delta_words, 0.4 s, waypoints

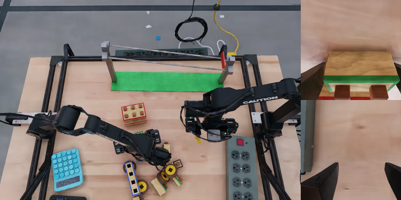R 206 933 266, 0 97 -25, -100 0 3, 56. L -74 1009 282, -13 86 49, -97 0 -25, 76. Camera 1023, -1 91 41, 100 1 0

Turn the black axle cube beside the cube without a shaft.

R right 0 tipaway 0 open 1 L right 3 up 16 near 9 tipaway 0
